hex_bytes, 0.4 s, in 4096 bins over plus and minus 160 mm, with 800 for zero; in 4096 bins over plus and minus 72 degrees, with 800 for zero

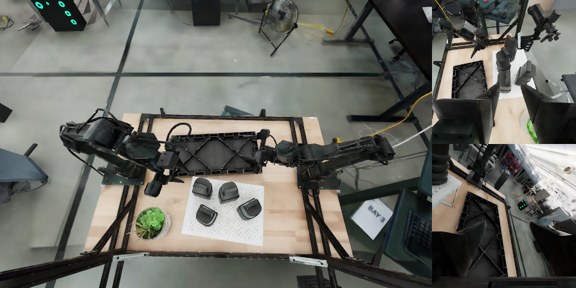R 121 675 312, -84 33 43, 13 -65 75, 79. L -106 553 156, 68 70 -21, -26 -4 -96, 36. Camera 941, 0 90 43, 100 0 0

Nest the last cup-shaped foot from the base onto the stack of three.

8008008008008008000008027FD7EF8008008008BF
